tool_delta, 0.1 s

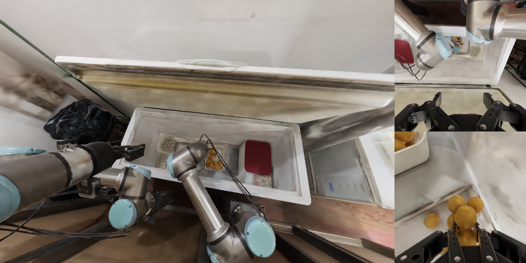R -229 1333 182, -9 98 -15, -59 -17 -79, 36. L -262 403 120, 7 87 49, -99 0 14, 87. Camera 1448, -7 92 38, 100 8 0

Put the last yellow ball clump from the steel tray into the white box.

R523485411500498508464
